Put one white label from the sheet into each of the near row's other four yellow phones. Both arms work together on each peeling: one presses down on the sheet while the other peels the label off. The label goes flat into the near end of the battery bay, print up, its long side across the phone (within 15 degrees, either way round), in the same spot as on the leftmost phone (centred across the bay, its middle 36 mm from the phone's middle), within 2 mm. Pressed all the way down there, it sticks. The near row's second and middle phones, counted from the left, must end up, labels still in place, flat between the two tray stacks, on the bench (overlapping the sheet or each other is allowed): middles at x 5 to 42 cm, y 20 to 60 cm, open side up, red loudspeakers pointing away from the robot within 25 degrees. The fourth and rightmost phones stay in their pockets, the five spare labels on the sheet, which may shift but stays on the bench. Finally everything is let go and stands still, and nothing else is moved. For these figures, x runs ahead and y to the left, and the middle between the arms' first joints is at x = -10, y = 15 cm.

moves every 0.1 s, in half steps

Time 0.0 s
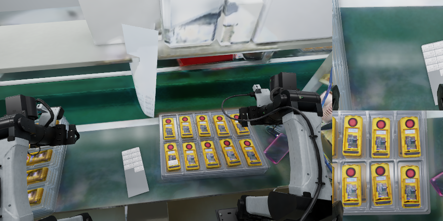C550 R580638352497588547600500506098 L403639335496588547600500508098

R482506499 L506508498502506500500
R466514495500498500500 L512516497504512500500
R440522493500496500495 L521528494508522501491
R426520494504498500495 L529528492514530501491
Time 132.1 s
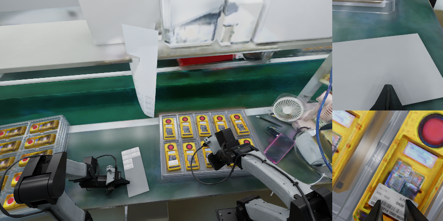C550 R548696339477591534583500555023 L451712318589544512514499401000

R498460524494530498500 L484534499500504522500
R501468540494544496500 L486534499500504522500
R500484546492550495500 L486534499500504522500
R502490544494552496500 L484534499500502522500
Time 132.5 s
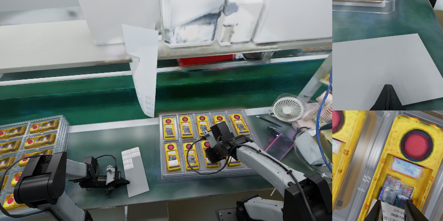C550 R547695344485593532592502540023 L451712318589544512514499401000

R503488534498542496500 L484534499500502522500
R504490528500544496500 L486534499500504522500
R502492526500544498500 L486534499502504522500
R502490522502538498500 L484534499502504522500
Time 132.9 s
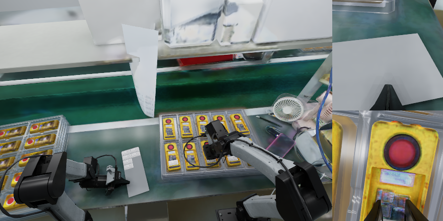C550 R548697347492595530598501522023 L451712318589544512514499401000

R502490520504532498500 L484534499500504522500
R501490518506526498500 L486534499500504522500
R499490518506520496500 L486534497500504520500
R499494514504514496500 L484534499500502522500
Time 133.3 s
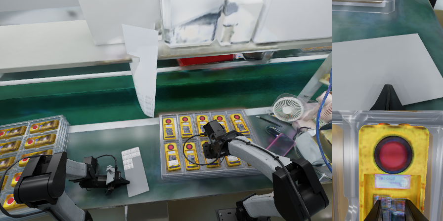C550 R548698347496595530599501512023 L451712318589544512514499401000

R499500512504510496500 L486534499500502522500
R499500510504508498500 L486534499500504522500
R499502510504506498500 L486534499502504520500
R499502508502504496507 L486534499502504520500
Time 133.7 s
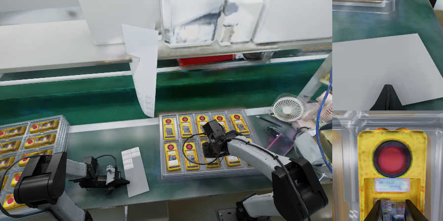C550 R548698348496595532600501509024 L451712318589544512514499401000

R500504506502504496507 L486534499500504522500
R502504502500504496522 L484534499500504522500
R504504500500504496518 L486534497500504522500
R506504498498504494520 L486534499500504520500
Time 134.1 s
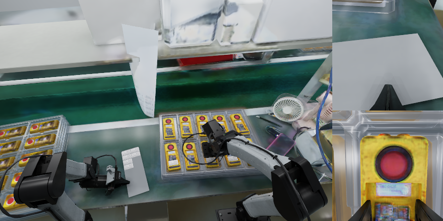C550 R547698349496594533600501509043 L451712318589544512514499401000

R504504496498502496515 L484534499500504520500
R504504496498502496514 L486534499500504522500
R504504496498502496514 L486534499500504522500
R504504496498502496514 L484534499500504522500
R504504496498502496514 L484534499500504522500
R504504496498502496514 L486534499500502522500
R504504496498502496514 L486534499500504522500
R504504496498502496514 L484534499500504522500
R504504496498502496514 L484534499502504522500
R506496498500504498514 L486534499500504522500
R506486498504504498514 L486534499500504522500
R506472498508504501514 L484534499500504522500
R506456500512504503514 L484534499500504522500
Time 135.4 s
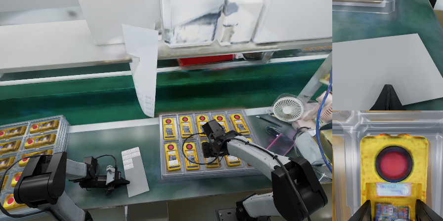C550 R547698349496594533600501508043 L451712318589544512514499401000

R504432500521504508514 L486534497500504522500
R502410502527502510514 L486534499500504522500
R474414496525500508514 L486534499500504522500
R447428490520498506514 L484534499500502522500
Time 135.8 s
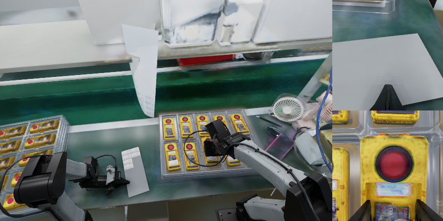C550 R546689348493590542600504509043 L451712318589544512514499401000

R431442488514498505514 L484534499500502522500
R426448494512502505514 L486534499500504522500
R426458498510506503514 L486534499502504522500
R420468496508506501514 L486534499502504522500
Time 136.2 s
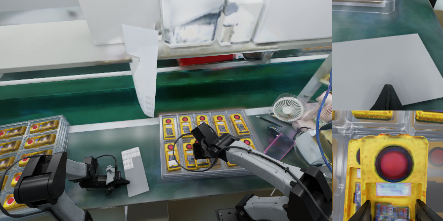C550 R532686344490590543599504514043 L451712318589544512514499401000

R448470500508506501514 L486534497500504522500
R448468502508508501514 L486534497500504522500
R442466501508508501514 L484534499502504522500
R418468495508504501514 L484534499500504522500
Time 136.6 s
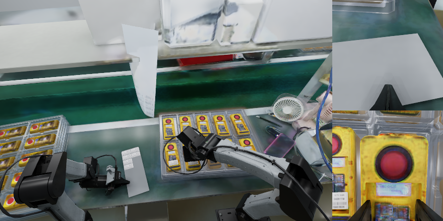C550 R522687342491590542599503515043 L451712318589544512514499401000

R440470499508504503514 L486534497500504522500
R444470499508504501514 L486534499500504522500
R440468499506506500514 L486534497500504522500
R418468493506502500514 L484534499500504522500
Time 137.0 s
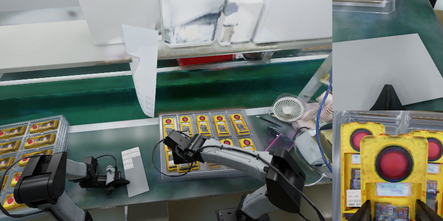C550 R511687339492591541599502517043 L451712318589544512514499401000

R440470497506502500514 L484534499500504522500
R446472496506504500514 L486534499500504522500
R442472495506504498514 L486534499500504522500
R422470492506502498514 L484534499500502522500
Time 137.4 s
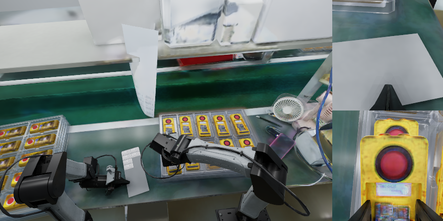C550 R500687337492591540598501518043 L451712318589544512514499401000

R440472495506500500514 L486534499500504522500
R446472496506502498514 L486534499502504522500
R444472495506502498514 L484534497502504522500
R422472492506500498514 L484534499502504522500
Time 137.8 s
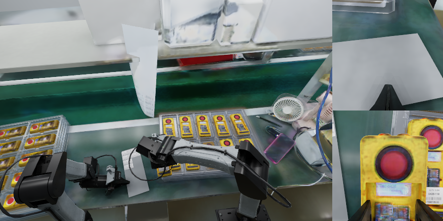C550 R489687335492592539598500520043 L451712318589544512514499401000

R443476491506500498514 L486534499500504522500
R448482492504500496514 L486534497500504522500
R448488492502502496514 L486534499500502522500
R434490493502500496514 L484534499500502522500
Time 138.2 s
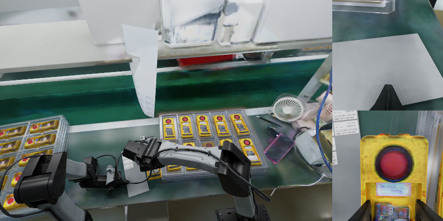C550 R478688333492592538598500521043 L451712318589544512514499401000

R450518492500500496514 L484534499502504522500
R474542494498500496514 L486534497502504522500
R494534500498502498514 L486534499500504522500
R496538504498502500514 L486534497500504522500
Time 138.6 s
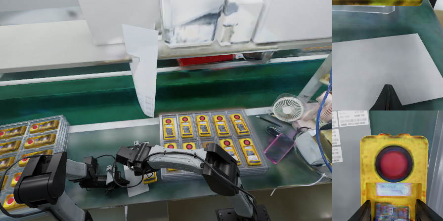C550 R473695331495593536597497522043 L451712318589544512514499401000

R494538504498502502514 L484534499500504522500
R494528505498502504514 L484534499500504522500
R496528506498502502514 L486534499500504522500
R494522505498502504514 L486534499500504522500
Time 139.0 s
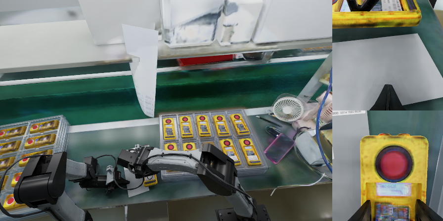C550 R473702330496594534597496523043 L451712318589544512514499401000

R494516505500502504514 L484534499500504522500
R496516506500502502514 L484534499500504522500
R496514506500502502514 L486534497500504522500
R495512508500502502514 L486534497500504522500
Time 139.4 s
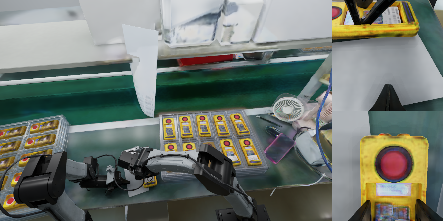C550 R473705330495594533597497523043 L451712318589544512514499401000

R498512506500502502514 L484534497500504522500
R500512506498502502514 L484534499500502522500
R500506506500502502514 L486534497500504522500
R499506508500502502514 L486534499500504522500
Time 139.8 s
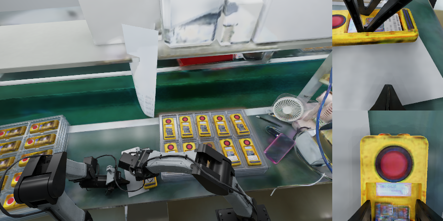C550 R473708330495595532597497523043 L451712318589544512514499401000

R499504510500502502514 L484534499502504522500
R499502510500502500514 L484534499500504522500
R499502508500502500514 L484534499500504522500
R499502510500502500514 L486534497500504522500
R499502510500502500514 L486534497500504522500
R499502510500502500514 L484534497500502522500
R499502508500502500514 L484534499500504522500
R499502508500502500514 L486534497500504522500
R499502508500502500514 L486534497500504522500
R499500508500502500514 L484534499500504522500
R499500508500502500486 L484534499500504522500
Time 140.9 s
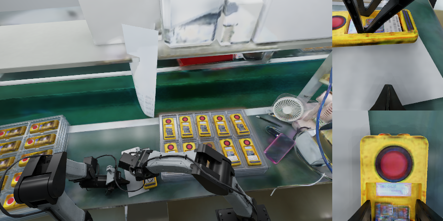C550 R473708330495595532597498523042 L451712318589544512514499401000

R499502508500502500486 L486534497500504522500
R499500508500502500488 L484534499500504522500
R504500500 L484534499500504522500
R504498496 L484534497500504522500
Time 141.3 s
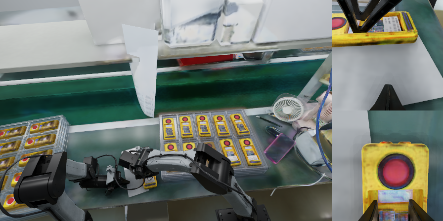C550 R472708331494595532598499522030 L451712318589544512514499401000

R504498496 L486534497500504522500
R504498496 L484534499500504522500
R504500496 L484534499500504522500
R504500496 L486534497500504522500
R504498496 L484534497500504522500
R504500496 L484534497500504522500
R504498498 L484534499500504522500
L486534497500504522500
L486534497500504522500
R502484500506500500500 L484534499500502522500
R502468500510500503500 L484534497500504522500
R497444508518500503500 L484534499500504522500
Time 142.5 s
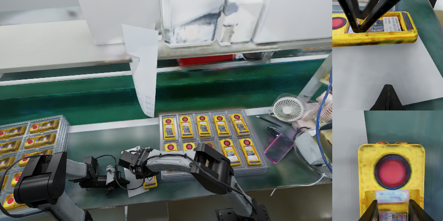C550 R473708332495594533598497521030 L451712318589544512514499401000

R491422513525498508500 L486534497500504522500
R471416538527494512500 L486534499500504522500
R449412560527492518500 L484534497500504522500
R440416577524490520500 L484534497500504522500
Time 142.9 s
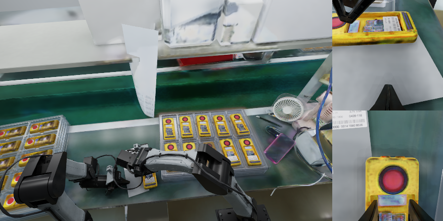C550 R470702335495591541597496523030 L451712318589544512514499401000

R439440583521488518500 L484534499500504522500
R447472590517488511500 L486534497500504522500
R447492590515486507500 L484534499500504522500
R455494565511488507500 L484534499500502522500
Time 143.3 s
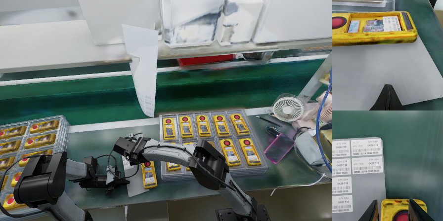C550 R464699348491588546597497526030 L451712318589544512514499401000

R452496552509488509529 L486534497500504522500
R450498544505490510529 L484534497500504522500
R451502540505490510515 L484534497502504522500
R460512525501492510500 L486534499500504522500
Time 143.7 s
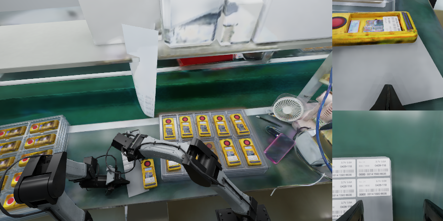C550 R460702354490588547596496529058 L451712318589544512514499401000

R469514514497494510500 L486534499500504522500
R465510507497494512500 L484534497500504522500
R465500505499494512500 L484534499500502522500
R465496505501496512500 L486534497500504522500
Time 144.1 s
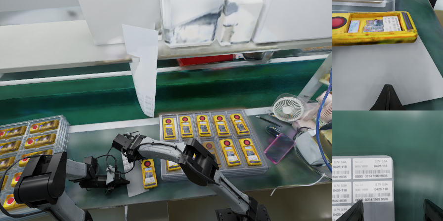C550 R460706354491589545595495529058 L451712318589544512514499401000

R465496505501496512500 L486534499500504522500
R465498505501496512500 L484534499502504522500
R470498504501496512500 L484534499502504522500
R470498504499496512500 L484534499500504522500
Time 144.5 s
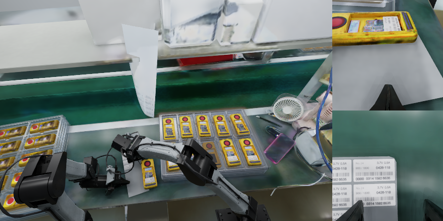C550 R459708354491589544595495529058 L451712318589544512514499401000

R468498503499496514500 L486534499500504522500
R468496503501496514500 L486534497500504522500
R470492504501496512500 L484534497500504522500
R469488506503498514500 L484534499500502522500
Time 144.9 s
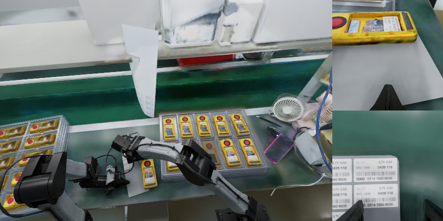C550 R458710354491590544595495530058 L451712318589544512514499401000

R471488506503498512500 L486534497500504522500
R473486506503498512500 L486534499500504522500
R473486506503498512500 L484534497502504522500
R475486506501498512500 L484534497500504522500
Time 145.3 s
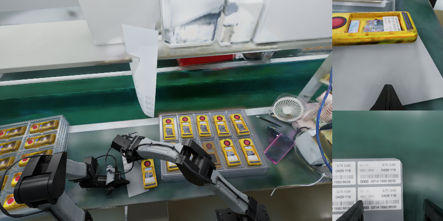C550 R457709355489589544595497530058 L451712318589544512514499401000

R482490505501498510500 L486534497500504522500
R488494503500498506500 L486534497500504522500
R494498500 L486534497500504522500
L484534497500504522500
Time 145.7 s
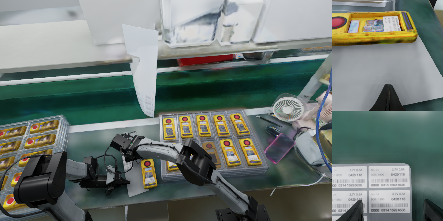C550 R455708355486589544595500530058 L451712318589544512514499401000

L484534499500502522500
L486534497500504522500
L484534499500504522500
R498504500 L484534499502504522500
R494510500 L486534497500504522500
R496514500 L486534497500504522500
R500520500 L484534499500502522500
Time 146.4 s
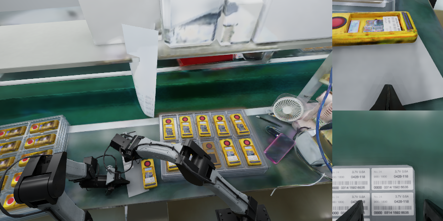C550 R454709355485589544595501530058 L451712318589544512514499401000

R502520498 L484534499500502522500
R502518498 L484534497500504522500
R502522498 L486534497502504522500
R504528496 L486534497500504522500
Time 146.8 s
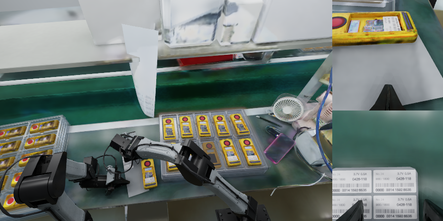C550 R453709356484588545595502530058 L451712318589544512514499401000

R508528497 L484534499500502522500
R510526495 L484534497500502522500
R511522493 L486534497500504522500
R511522493 L486534497502504522500
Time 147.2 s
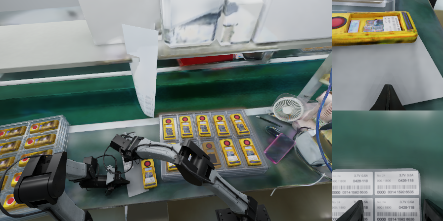C550 R453710356484588545595502530058 L451712318589544512514499401000

R513522493 L484534499502504522500
R510520495 L484534499500504522500
R508514497 L484534497500504522500
R508512495 L484534499500504522500
R508512497500500496493 L486534499500504522500
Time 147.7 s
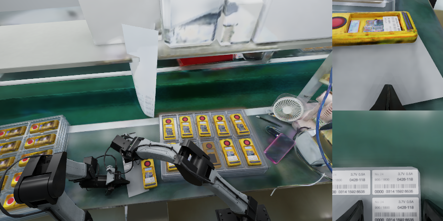C550 R453711355484588545595502531057 L451712318589544512514499401000

R512512497500500496493 L486534497500504522500
R514512497498500496490 L484534499500502522500
R518512499498500494492 L484534499500502522500
R516512497496500494488 L486534497500504522500
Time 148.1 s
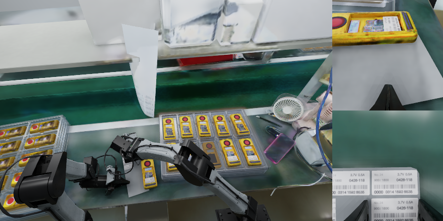C550 R453711356484587546595501530046 L451712318589544512514499401000

R512512495496498496491 L486534497502504522500
R509512493496498498494 L484534497502504522500
R509512493 L484534499500504522500
R509512493494498498500 L486534497500504522500
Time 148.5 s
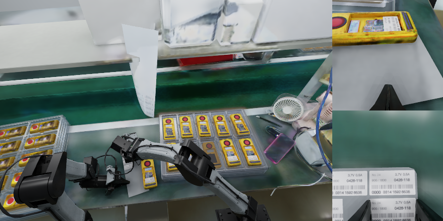C550 R454711356484587547595501530043 L451712318589544512514499401000

R509512493494498496500 L484534497500504522500
R509512493494498496506 L484534497500502522500
R507512491494498496500 L486534497500504522500
R509512493494498496500 L486534497500504522500
R509510493494498496500 L484534499500504522500
R509512493494498496500 L484534499500504522500
R509512493494498496500 L486534497500504522500
R509512493494498496500 L486534497500504522500
R509512493494498496500 L484534497500504522500
R507512493494498496500 L484534499500504522500
R509512493494498496500 L486534499500504522500
R504506496494498496500 L486534497500504522500
R502500500494498496500 L484534497500502522500
R500496498494498496500 L484534497500504522500
R500494496494498498500 L484534497500504522500
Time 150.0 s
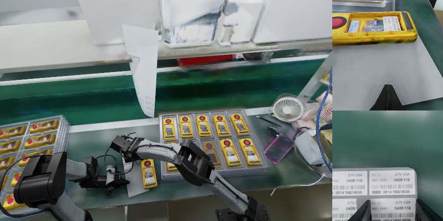C550 R454711356485587546595500530043 L451712318589544512514499401000

R500490496 L486534497500504522500
R500486496 L486534497500504522500
R500482496 L484534497500502522500
R500478496 L484534497500502522500
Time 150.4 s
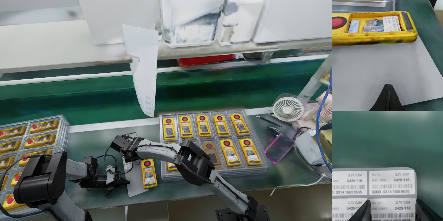C550 R454711356485588546595501530043 L451712318589544512514499401000

R500480496 L484534497500504522500
R500482496 L486534497502504522500
R500484498 L486534497500504522500
R500482498 L484534497500502522500
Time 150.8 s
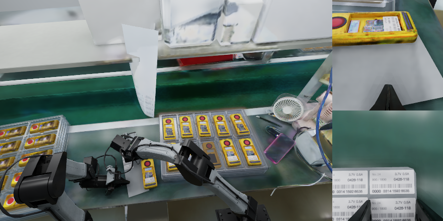C550 R454710356485588545595500530043 L451712318589544512514499401000

R500484498 L484534499500504522500
R500484498 L484534497500504522500
R500486500 L486534497500504522500
R498488502 L486534497500504522500
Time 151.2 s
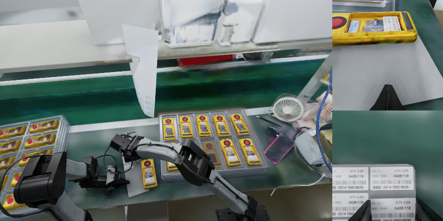C550 R454709355486589543595500531043 L451712318589544512514499401000

R498490504 L484534497500502522500
R498492504 L484534497500502522500
R498494504 L486534497500504522500
R498496502 L484534497502504522500
R498496502 L484534499502504522500
R498496502 L484534497500504522500
R498496502 L486534497500504522500
R498496502 L486534497500504522500
R498496502 L484534499500504522500
R498496502 L484534497500504522500
R498496502 L484534497500502522500
R498496502 L486534497500504522500
R498496502 L486534497500504522500
R498496502 L484534497500504522500
R498496502 L484534497500504522500
R498496502 L484534497500504522500
L486534499500504522500
R504490502 L486534497500504522500
R508484505 L484534497500502522500
R514472505 L484534497500502522500
R517460507 L484534497500504522500
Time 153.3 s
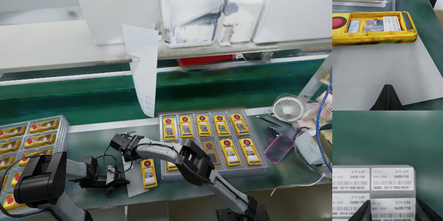C550 R454709355485589543595500531043 L451712318589544512514499401000

R523440508506500500500 L486534497502504522500
R530420506510500503500 L486534497500504522500
R546410498514498503500 L484534497500502522500
R565412491516500501500 L484534499500502522500
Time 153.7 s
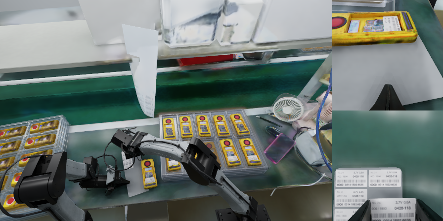C550 R458699356483587547595501531043 L451712318589544512514499401000

R559432493514500501500 L484534497500504522500
R561444493510500501500 L486526497500504520500
R567454489506500500500 L486518499501502518500
R582458483 L488510499501502518500
